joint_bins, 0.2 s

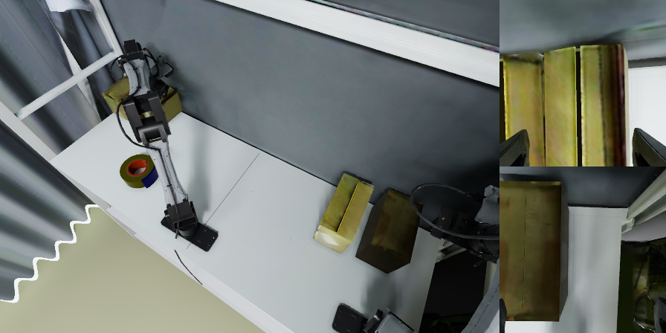R joints -12 68 84 -80 -6 -11, 244 -346 269, 46 0 -89, 0 -100 0, 98. L joints 50 129 126 -57 11 56, 380 716 159, 46 26 -85, -7 -94 -33, 68. Camera -173 -26 851, 49 28 -83, 49 -87 0

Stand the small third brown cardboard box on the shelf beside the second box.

128 128 128 128 128 128 255 128 123 115 137 128 127 179
